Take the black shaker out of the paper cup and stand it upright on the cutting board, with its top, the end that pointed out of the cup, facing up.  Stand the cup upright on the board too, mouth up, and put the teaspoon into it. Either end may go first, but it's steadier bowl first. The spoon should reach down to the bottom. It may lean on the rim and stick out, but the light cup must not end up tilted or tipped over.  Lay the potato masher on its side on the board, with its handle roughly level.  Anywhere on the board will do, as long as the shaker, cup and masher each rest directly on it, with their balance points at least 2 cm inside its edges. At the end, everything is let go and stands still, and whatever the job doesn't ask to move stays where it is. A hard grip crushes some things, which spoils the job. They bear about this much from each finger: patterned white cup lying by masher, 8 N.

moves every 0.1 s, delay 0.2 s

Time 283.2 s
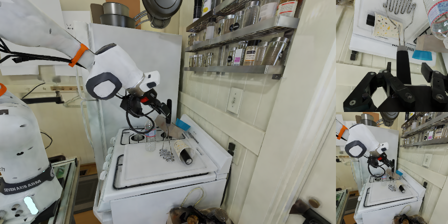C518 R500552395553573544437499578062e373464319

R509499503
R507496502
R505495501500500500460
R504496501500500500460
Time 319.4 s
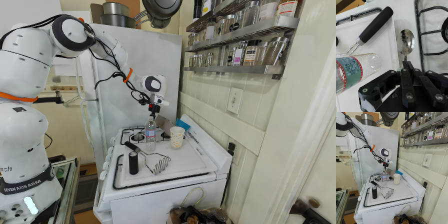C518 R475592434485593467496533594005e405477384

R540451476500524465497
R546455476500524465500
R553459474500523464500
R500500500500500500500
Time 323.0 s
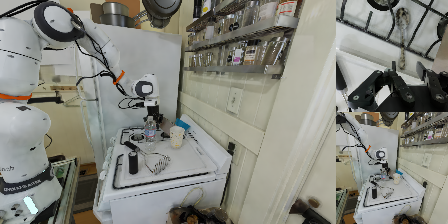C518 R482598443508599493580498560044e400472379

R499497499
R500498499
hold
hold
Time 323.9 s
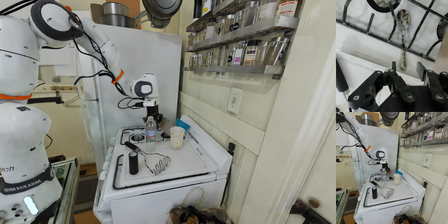C518 R481597443508600495580497560043e400471377

R513537493498497497500
R513541494498497498500
R512543496498497498500
R510539499
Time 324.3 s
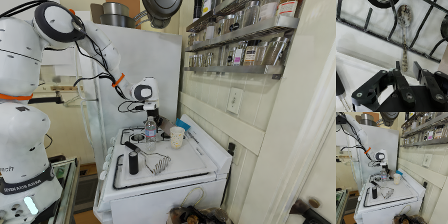C518 R483603441510599494580496560030e402472379

R508535501
R506528502
R505522503
R505517504
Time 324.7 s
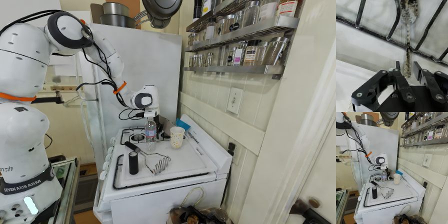C518 R484613439511599493579495561030e404476384

R505515504
R505514504
R505514504
R505511504
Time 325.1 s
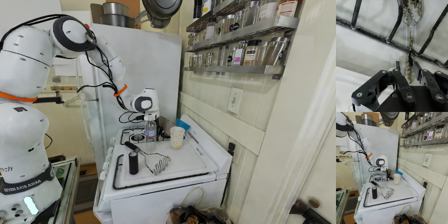C518 R484617439512599493579495561030e406478387

R505509504
R505507505
R505506504
R505506504501499501470
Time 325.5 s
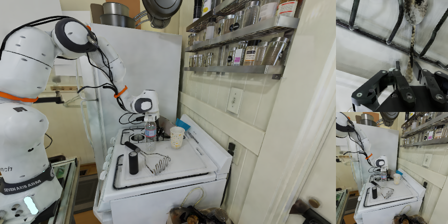C518 R484619439512599493579495561030e406479387

R505506504501499501470
R504505503500499500472
R504506503500499500482
R503503502500499500486e501503504
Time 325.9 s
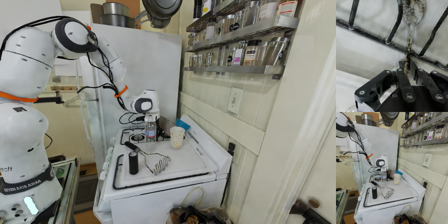C518 R485619439511599494579495562016e406479387

R503503502500499500486
R502503502500500500486
R502503502
R502503502
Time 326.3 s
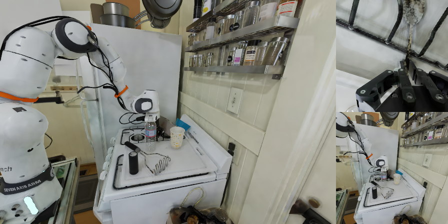C518 R485619439511599494578495562014e407479387

R502503502
R502503502
R502503502
R502503502
R502503501
R502503500
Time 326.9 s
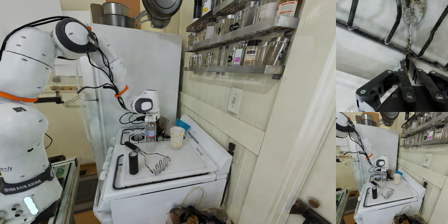C518 R485619439511599494579495562014e407479387

R501503500
R501503500
R501503499
R501503499
R500503499
R500503499
R500503499
R500503499
R500503499
R496498500
R491494500500499501490
R488490500499499500490
R486485500498499499490
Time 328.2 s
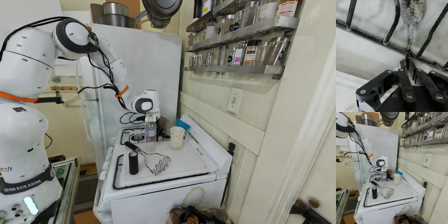C518 R485619440511599495578495562014e407479388

R486480499497501499490
R488476496496503498490
R491471493495505498490
R493467492495506498490
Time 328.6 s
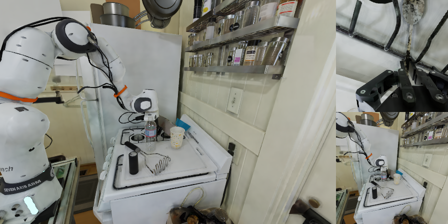C518 R483618442512599494577494563014e405479388

R494464491495506498490
R496463490496505498490
R497464488496505499490
R498464486495504499490
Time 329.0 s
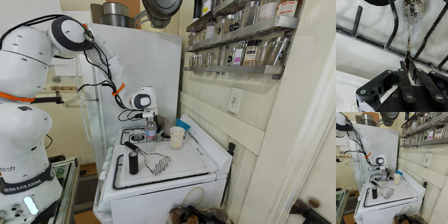C518 R483614443515598490579494561014e402478388

R499460485495503498490
R499455485494503498490
R498453486495503498490
R498452486495503498490
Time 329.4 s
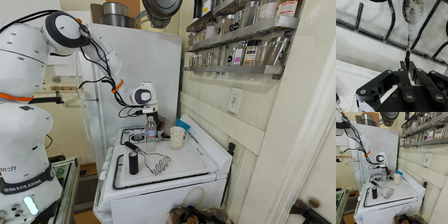C518 R484607441517598487580494560014e400475385

R497462487496503498490
R496472487497503499490
R495481488497502500490
R495486488498502500490
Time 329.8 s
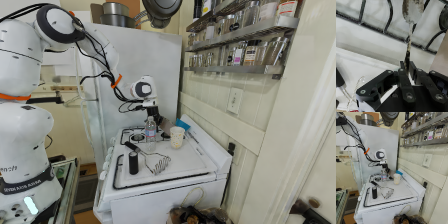C518 R485598441519597484580494559014e398473382

R495487488498502500490
R496487489498502500490
R495488490
R495491493
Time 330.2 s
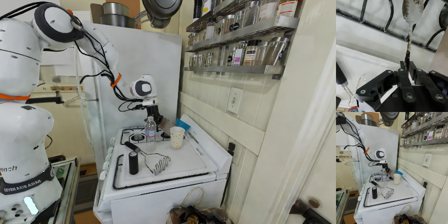C518 R485597440519597483581495559014e398472380

R496495495
R496499497
R498502498
R499503500
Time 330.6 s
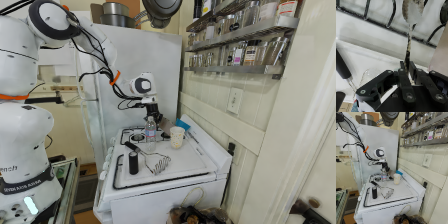C518 R484593438518597482581496558014e397470378

R501502501
R502501502
R502501502
R502501502
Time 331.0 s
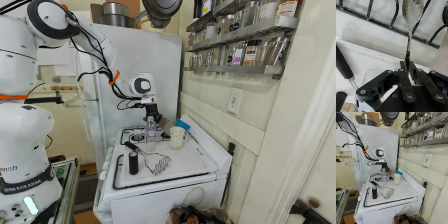C518 R483594437518597481581496558014e397470377

R502501502
R502501502
R502501502
R502501502
R507489498498500498490
R512478494496500497490
R520458488492500495490
R524442482488501495490
R528431477486501494490
R530427475485502493490
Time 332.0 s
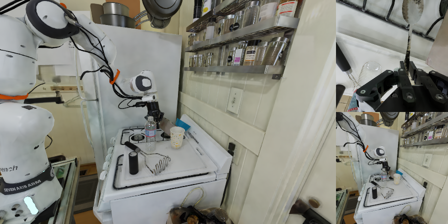C518 R488588435522595477581495559014e397470376

R533429472483502492490
R535432470482502492490
R539437468479502491490
R542441467478501490490
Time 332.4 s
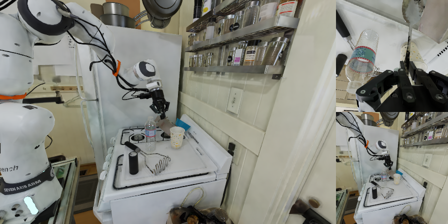C518 R498567428530588463581497559014e397468373

R548451464475501490490
R552459463473501489490
R549473467474501490490
R544484472476501492490
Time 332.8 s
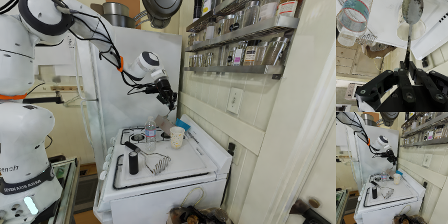C518 R511550416539575446582498557014e397469375

R529492483483500496490
R518496492488500499490
R509496498493500501490
R504495500495500502490
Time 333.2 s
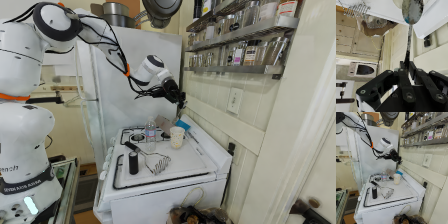C518 R522545408545559433582501557014e400473382

R503494499496500502490
R502495498497500502490e506502500
R502497499498500502490
hold
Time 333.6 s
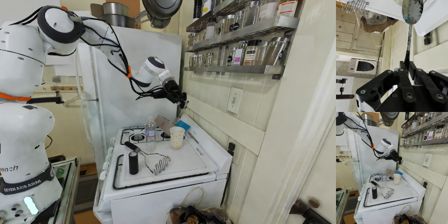C518 R523545408545557431582503557014e400474384

hold
R499501501
R499501501
hold
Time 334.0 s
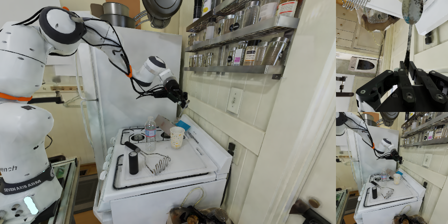C518 R524544408544557431582505557014e401475384

hold
hold
hold
hold
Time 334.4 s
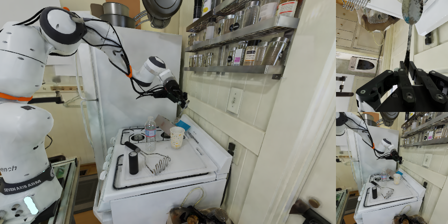C518 R524544408544556430582505557014e402475384

hold
R500510501
R500521502499500499490
R501535503499501498490
R503546504499501497490
R503553504
R504555503
R502554502
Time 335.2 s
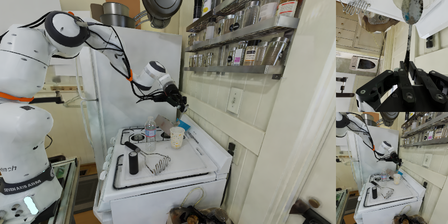C518 R523551408544554428583506556014e403477387

R501551501503500499490
R499543501503500499490
R498536502504500499490
R497530502504500500490
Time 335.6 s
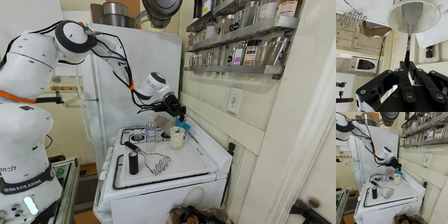C518 R524565408545552427583506556014e405482392

R497526502505500500490
R497520501505500500490
R498515501505500500490
R498511501505500500490
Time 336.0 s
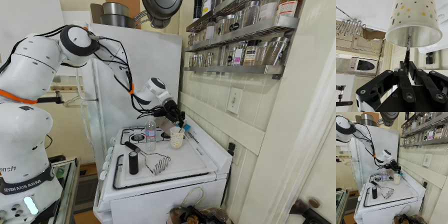C518 R524572409546551427583507556014e405484394

R498510501505500500490
R498509501505500500521
R498509501505500500521
R498507500504501500521
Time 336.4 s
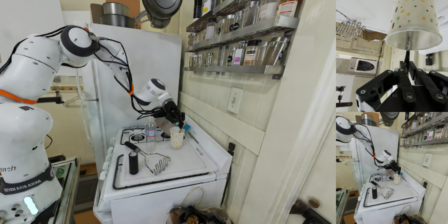C518 R524573409546551427582506556014e405485395

R498504499503501500512
R498501499
hold
R499498499
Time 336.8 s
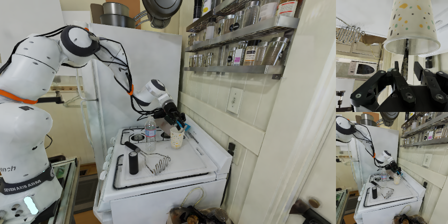C518 R523576409545554429583504556035e406485395

R499498499
R499498499
hold
hold
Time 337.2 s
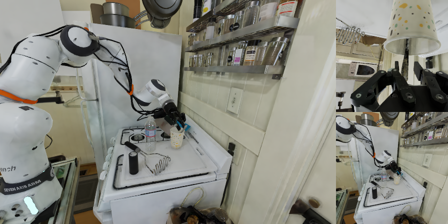C518 R523576409545554429583504556034e406484394

hold
R497492506
R494484510
R490471516
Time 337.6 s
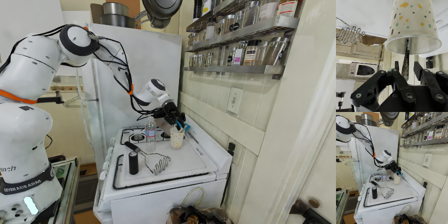C518 R523575409545554429583504556034e405484394

R487459520
R484448522
R483441524
R484445522498501502540
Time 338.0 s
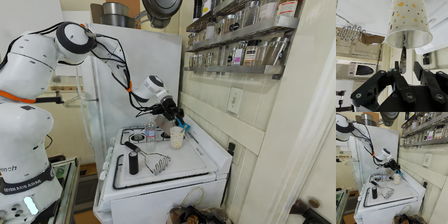C518 R521569414547555431582502557034e403482393

R486452519497501502540
R491468511497501502540
R495482505497502502540
R498492501496502501533
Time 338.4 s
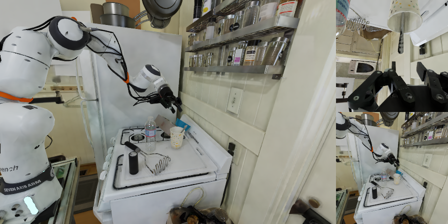C518 R516554421547556432582501557050e400479390

R499496500496502501524
R500496500496502501515
R500496500496501501507
R501497502497501501500
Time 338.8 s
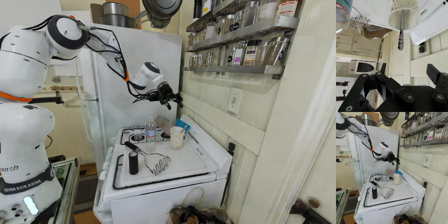C518 R515552421547556431582502557084e399478390

R501499503
R501500503
R502501502
hold
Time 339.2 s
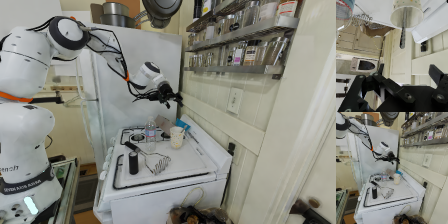C518 R515551421546554430582504556087e399479391

hold
hold
hold
hold
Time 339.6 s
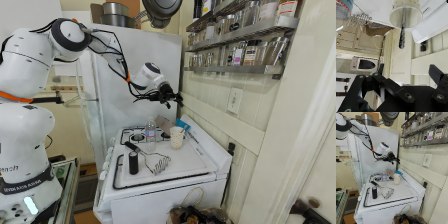C518 R515551422545554429583504556087e400480392

hold
hold
hold
hold
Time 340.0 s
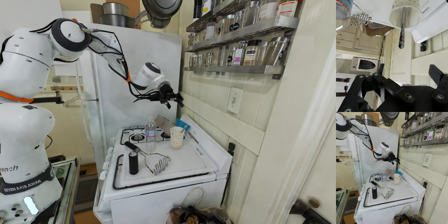C518 R516551422545554429583504556087e400480392

hold
hold
hold
hold
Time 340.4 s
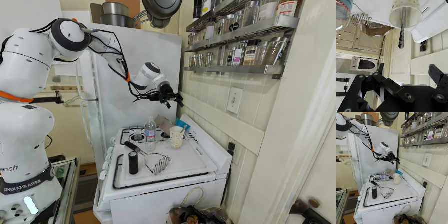C518 R516551422545554429583504556087e400480392

hold
hold
hold
hold
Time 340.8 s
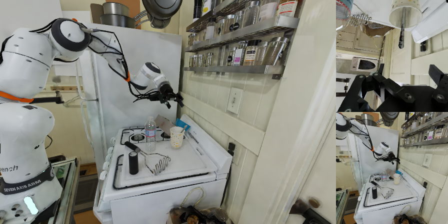C518 R516551422545554429583504556087e400480391

R499501499
R499501499
R499501499
